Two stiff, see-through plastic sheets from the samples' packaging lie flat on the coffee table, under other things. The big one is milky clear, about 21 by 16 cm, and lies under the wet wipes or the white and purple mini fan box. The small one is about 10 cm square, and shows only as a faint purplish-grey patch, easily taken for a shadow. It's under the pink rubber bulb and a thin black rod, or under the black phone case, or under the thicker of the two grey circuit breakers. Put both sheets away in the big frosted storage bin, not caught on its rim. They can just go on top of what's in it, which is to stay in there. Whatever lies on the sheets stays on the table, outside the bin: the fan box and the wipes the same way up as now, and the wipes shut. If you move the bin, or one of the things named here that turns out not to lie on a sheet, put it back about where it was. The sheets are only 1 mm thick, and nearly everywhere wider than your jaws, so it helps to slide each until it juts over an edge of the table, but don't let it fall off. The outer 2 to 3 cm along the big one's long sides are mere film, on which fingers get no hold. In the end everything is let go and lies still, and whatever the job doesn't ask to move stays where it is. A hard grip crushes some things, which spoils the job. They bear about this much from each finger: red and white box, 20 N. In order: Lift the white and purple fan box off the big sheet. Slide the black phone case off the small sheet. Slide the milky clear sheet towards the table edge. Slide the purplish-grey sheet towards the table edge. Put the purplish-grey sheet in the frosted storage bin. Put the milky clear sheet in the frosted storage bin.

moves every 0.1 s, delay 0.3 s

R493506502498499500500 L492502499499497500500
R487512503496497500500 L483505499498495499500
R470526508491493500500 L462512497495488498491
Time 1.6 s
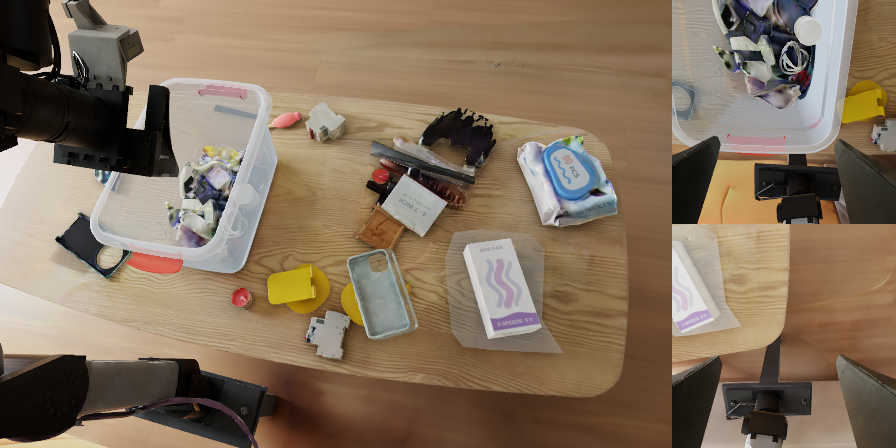C565 R601607283511588546597500477087 L424606323510588547598500479087

R458536513488491500500 L445518495492483496491
R448546515485490500500 L435522494490480494487
R447551516484491499500 L432525494489480493492
R446553516483491499500 L431525495490480493488
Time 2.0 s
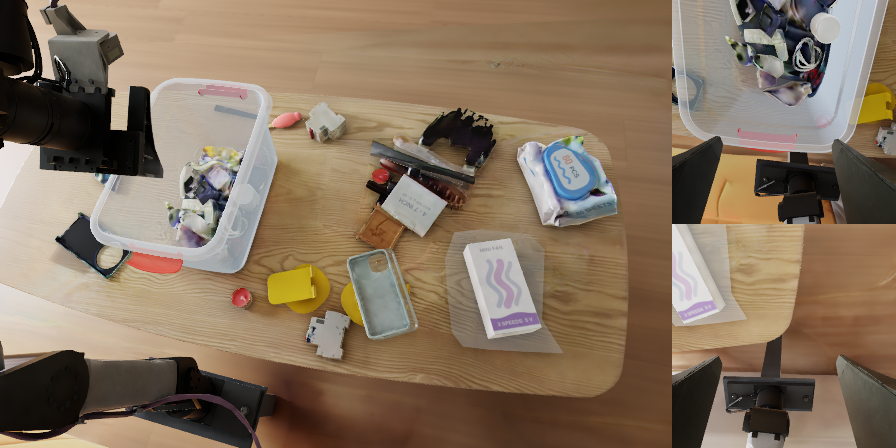C565 R591615285505592538599500487087 L413609322504589544600499493079

R445553516483492499500 L431523495491480493492
R445553516483491499500 L430520496492479494487
R444553516483491499500 L429518498494478495491
R454556516487493499500 L431525498493476495486
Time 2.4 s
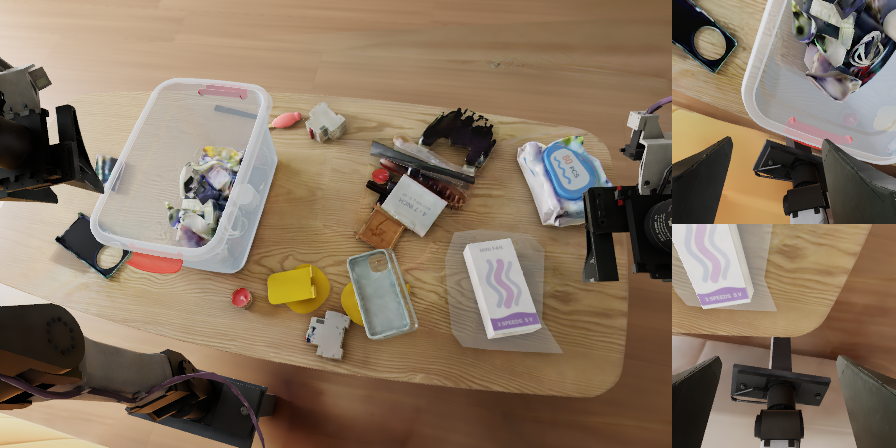C565 R574631290500598522600500502087 L390617319500595532598494519066

R462558518491495500500 L434533497491474495491
R478546513495498500500 L446548497489471495491
R488535506497500500500 L456558498489468496495
R494518503 L469567499489467497491
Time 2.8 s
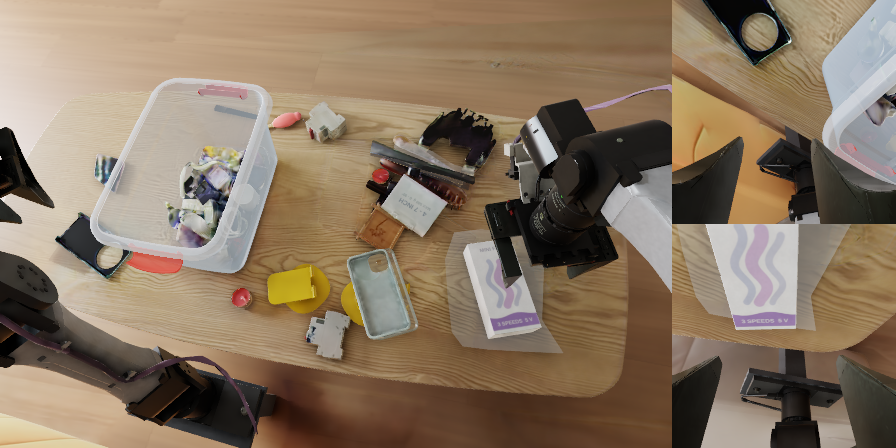C565 R555654297499600503599500515087 L363629317500598520588491547046

R496507501 L481575496487467495493
R496503501 L486577497488472495495
R496503500 L487575499490477496500
R496503501 L490556500494484498500
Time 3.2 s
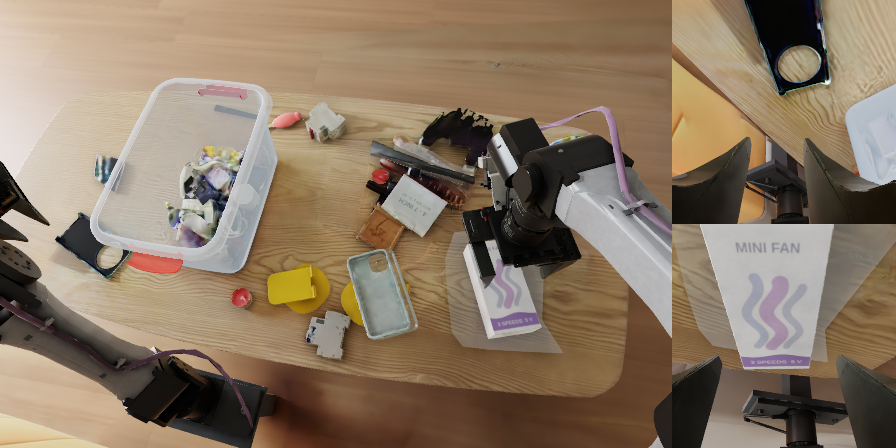C565 R553662298500600500599500516087 L352647317499599511572493569038

R496503501 L493538499496490499500
R496503500 L496518499498494500500
R497502500 L496509498499496500500
R499501500 L497506497499497500500
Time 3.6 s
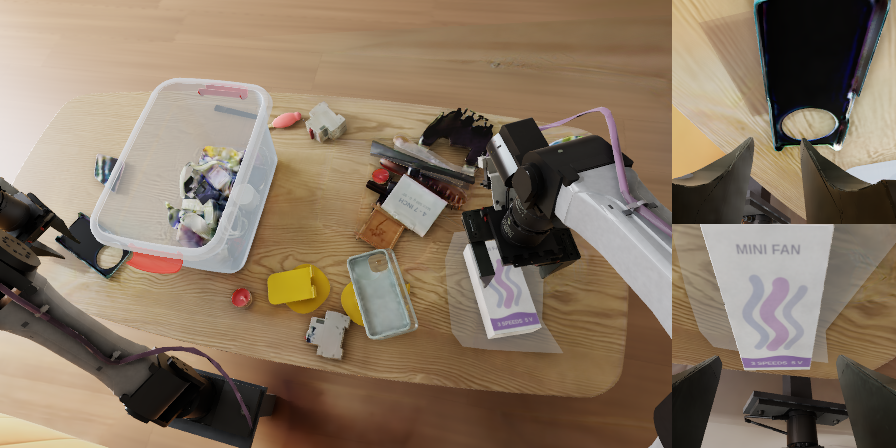C565 R553662299500600500599500515087 L349670318502600502557497582035

R500501500 L497506497499497500500
L498506497499497500500
L498506497498497500500
L498505497
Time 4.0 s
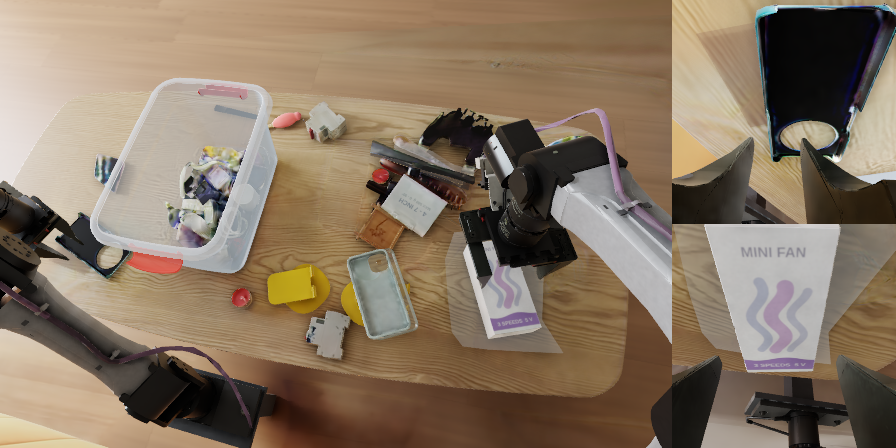C565 R552663299500600500599500515087 L349672318502600501556498583035

L499503498
hold
hold
hold
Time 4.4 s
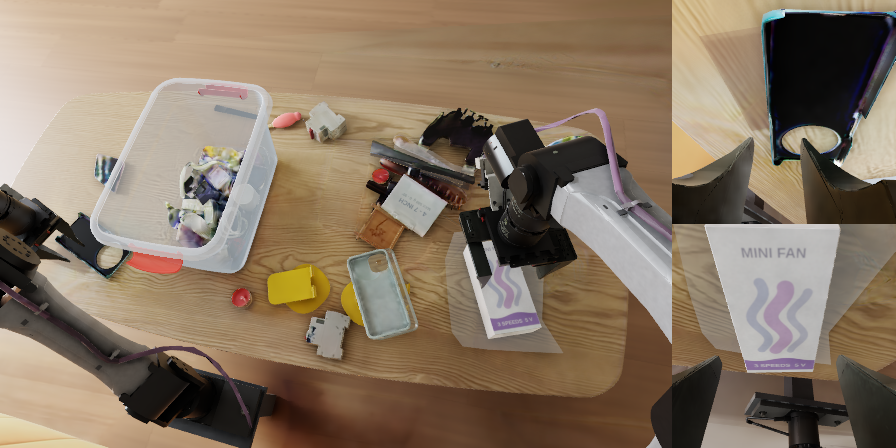C565 R552663299500600500599500515087 L349673317502600500554499584035

hold
R500505500
R499511501
R499519500499499500500
R499526500
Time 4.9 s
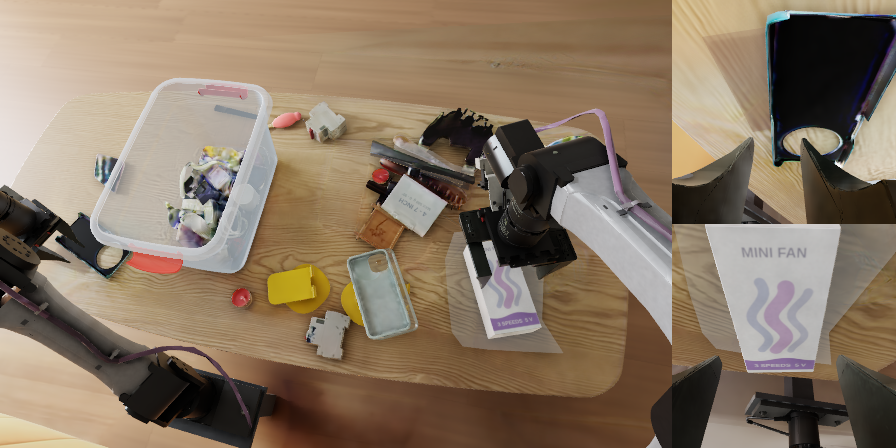C565 R552663299500600501599500515087 L349673317502600500553499585035

R500528498 L499506500
R500526497 L498512500501501500500
R500520497 L498518499
R500517498 L499521497499502498500
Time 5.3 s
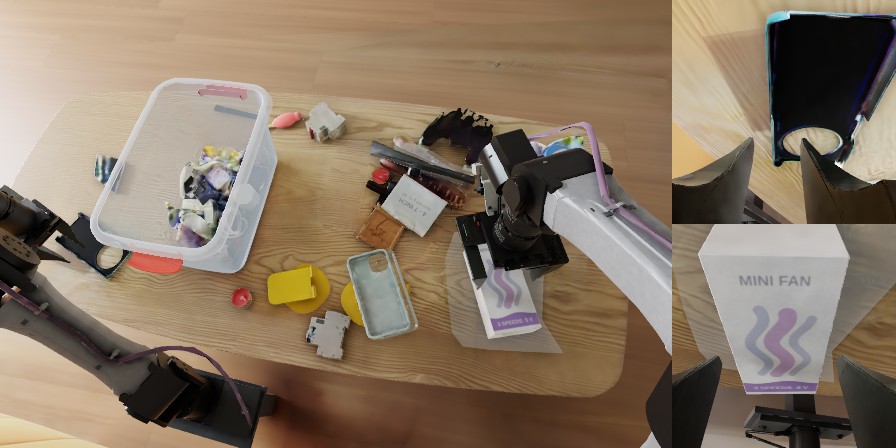C565 R552671300499600501599500515087 L348674317502600500553499585035

R500510499 L501516497499502498500
R500504499 L502510497499502498500
R499500500500498500472 L502504498500502499465
R499500500500498500472 L500503499500502499465
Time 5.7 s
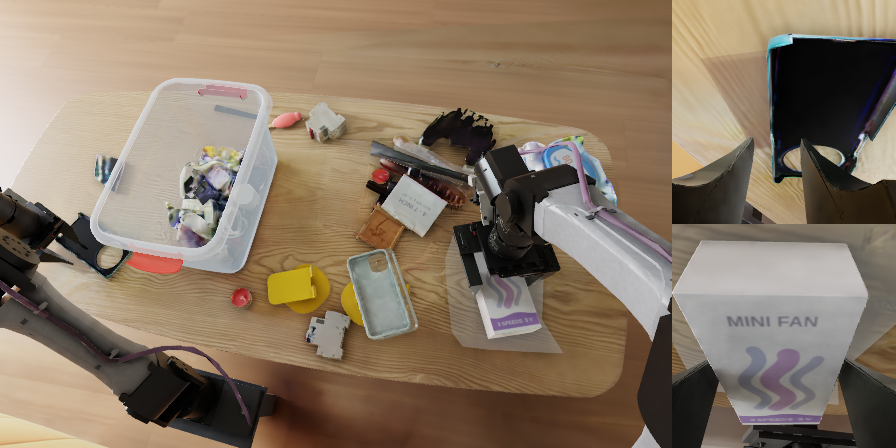C565 R552677299500600500599500515087 L347678317501600501553499585035

R499500500500498500484 L501502499500502499486
R500500500500498500490 L500502499
R499500500500499500491 L500502499
R499500500500499500491 L501502499
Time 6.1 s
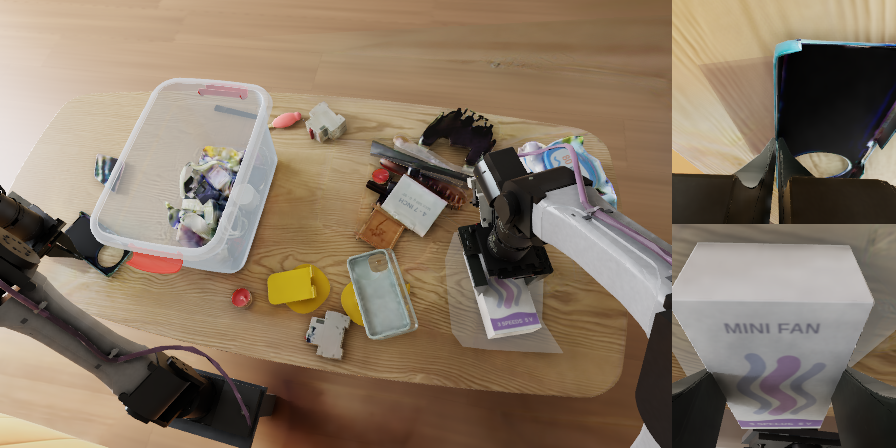C565 R552678299500600500599500515069 L348679317502600500553499585001

L501502500
L501502500
R500491500 L501494500
R500482500 L501486500
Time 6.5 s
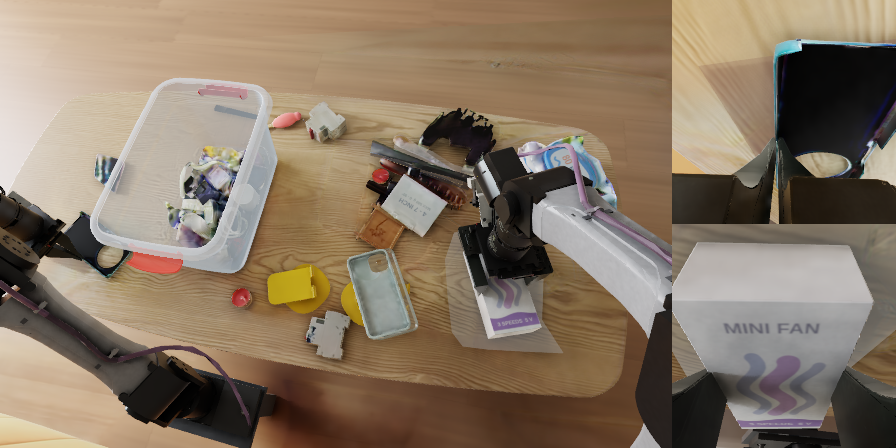C565 R552678299500600500599500516069 L347679317502600500554499584001

R513472502501501500490 L506478499500511500499
R526463506503505501490 L509472501502521501499
R543468512507509501490 L514474502504535503499
R559473514509512501490 L521475501505545504499
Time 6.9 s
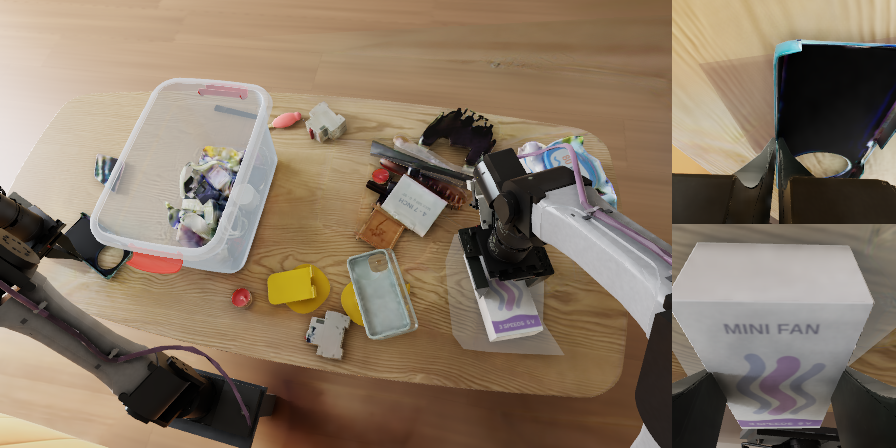C565 R552677297501600496599500517069 L348679316504600498555499583001

R568478511509513500490 L528477501505552504499
R569484504507512500490 L526480502505555504499
R563490500505511499490 L524484501505554503499
R557492499504509499490 L522487500504552503499
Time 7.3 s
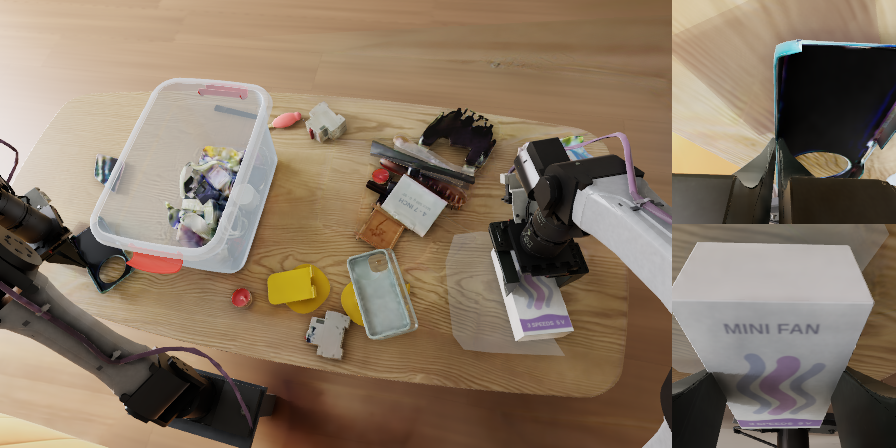C565 R565673297499600495600502508069 L354677313506600496578498562001

R539498500504506499490 L514492502504539503499
R524506501504503499490 L508496504504527503499
R512505500503502498490 L501494505504515504499
R507500497 L501490505504508503499
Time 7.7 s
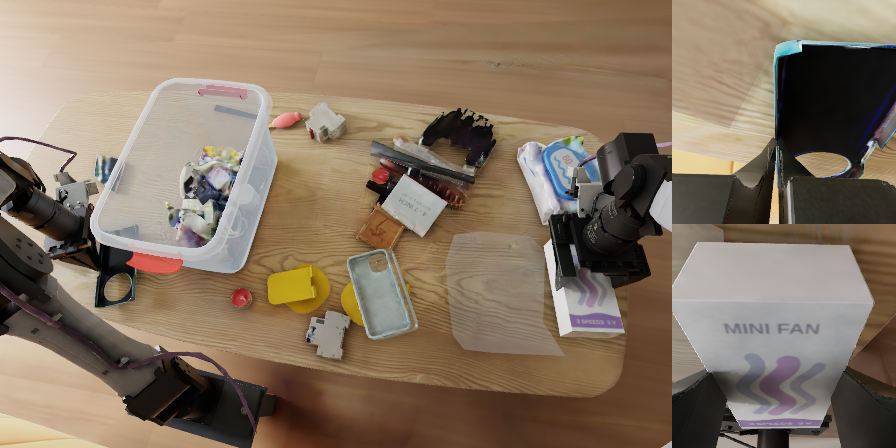C565 R586673297498600497600502495069 L363677312506600495599495510001

R506496499 L501486506504505503499
R507495500 L502486506504503503499
R507495500 L502486506504502503499
R507495500 L502486507504502503499
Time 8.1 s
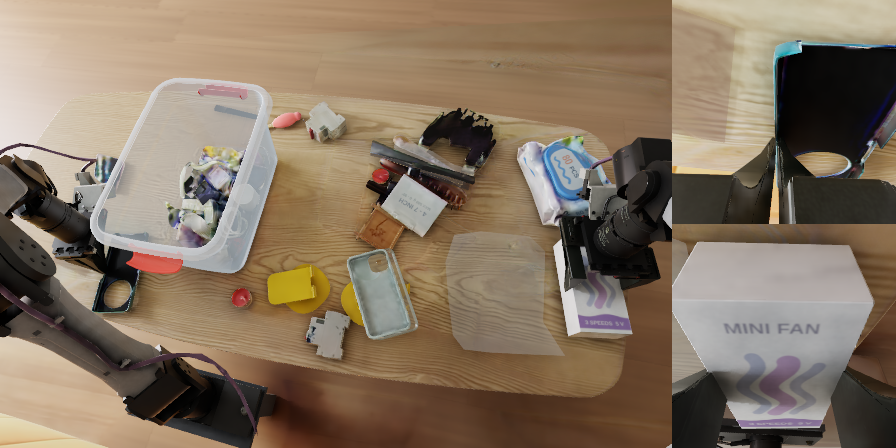C565 R588675297498600499600502495069 L363679312505600495600495499002

R506495501 L501488507504502503499
R505495501 L500492505502501502499
R505495501 L500497502
R503496501
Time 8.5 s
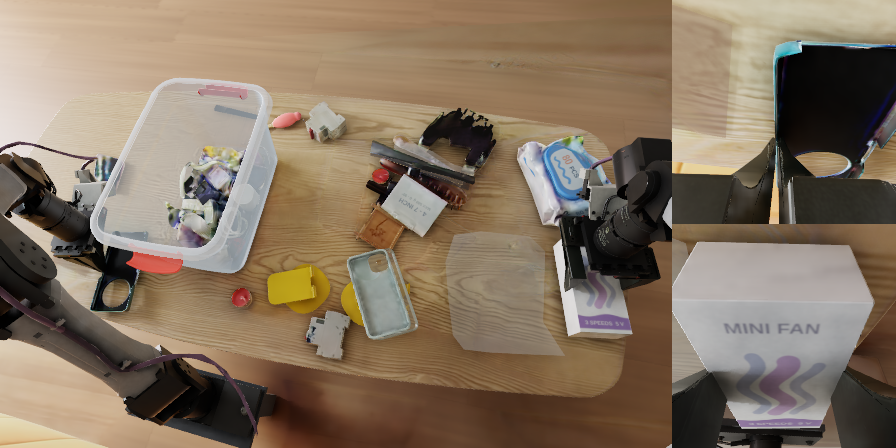C565 R588675297498600499600502495069 L364677313504600497600496497002

R502496501
R501496501
R500496501
R500497501
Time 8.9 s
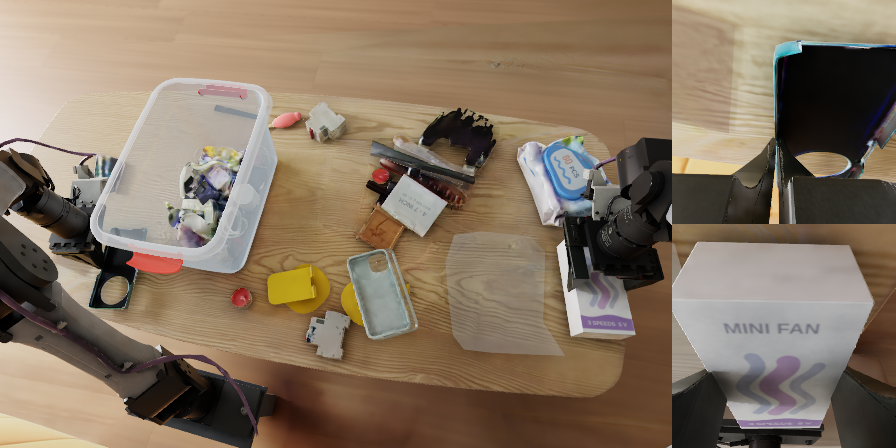C565 R589675297499600499600501494069 L364676314503600498600497496002

hold
hold
hold
R500504500 L499504500
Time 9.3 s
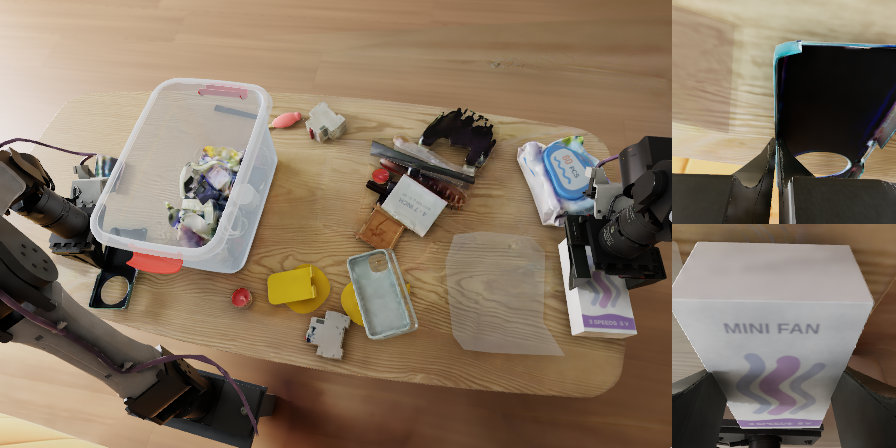C565 R589674297499600500600501494069 L364676314503600498600497496002

R500508500 L499508501
R500511500 L500512500
R499514497 L501516498
R499512496 L503515496
R499510495497499501490 L504512495498500498499
R499508496497499501519 L504511496498500498525
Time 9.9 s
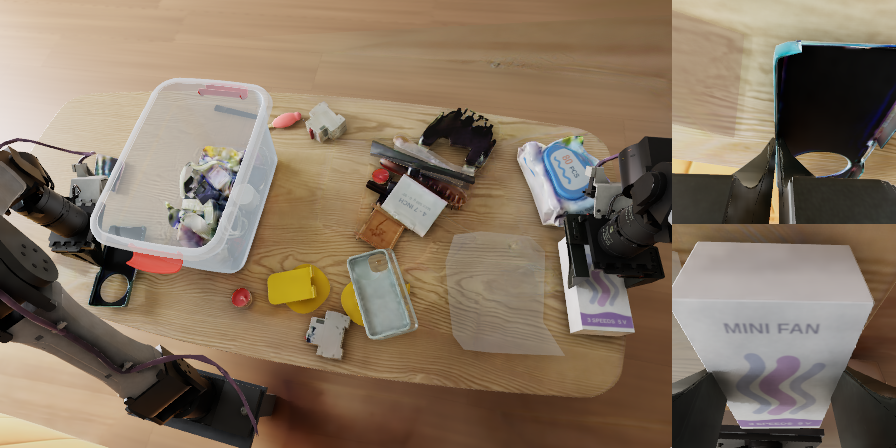C565 R589675298500600502600501494069 L363676315501600500600499496002

R499507497497499501519 L504511495497500498525
R499507497497499501513 L503509496498500498518
R499507497497499501500 L503509496498500498500
R499507497 L503509496
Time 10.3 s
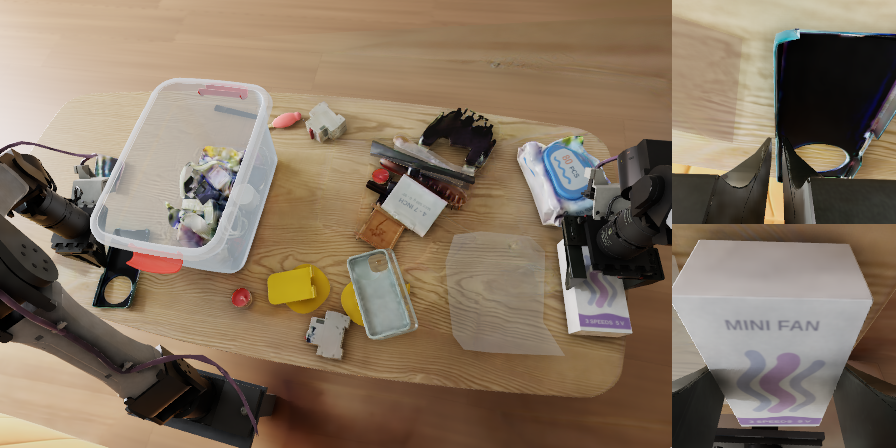C565 R589676298500600502600501494079 L363677315501600500600499496016

R499507497 L502507497
R499499497 L501496498
R499490498 L500485499
R499468501 L492477506501488502510
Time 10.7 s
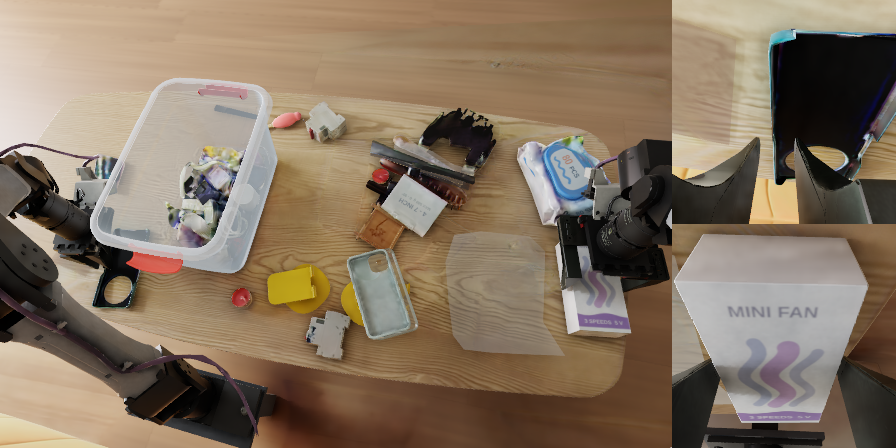C565 R589676298500600502600501494086 L363679314502600500600498496026

R500449508503499500500 L483470515504477505510
R491454522506483501500 L473474523506463509519
R481466530508468502500 L472485522505454509514
R469481533506453503500 L471492518504447507521
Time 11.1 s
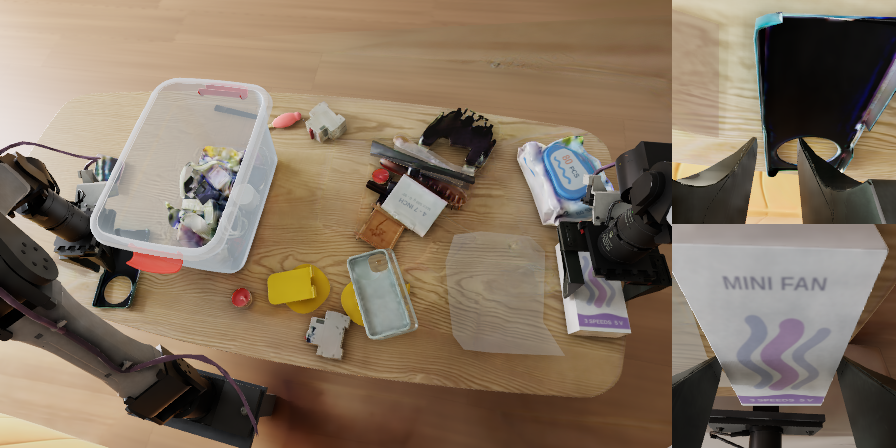C565 R589672294498600493600502494086 L363675315503600498600498503035

R461492532503444504500 L471494516504444507513
R461500531500440504500 L469491518505442508521
R462502530499439505500 L469490519505442509514
R461500532500439505500 L470494518505445509519
